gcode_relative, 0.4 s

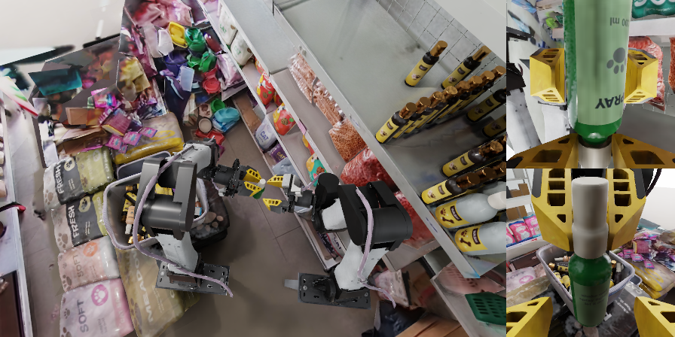R 267 6 -233, 13 98 -12, 99 -14 -4, 55. L 272 42 -194, -10 -96 -24, 99 -9 -8, 20. Camera 17 46 524, 39 2 -92, 9 -100 2

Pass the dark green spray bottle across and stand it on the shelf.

T1 G91 G1 X2.1 Y15.8 Z-1.3 A0.7 B-0.6 C1.2 S53.9
T2 G91 G1 X0.0 Y0.0 Z0.0 A0.0 B0.0 C0.0 S0.0
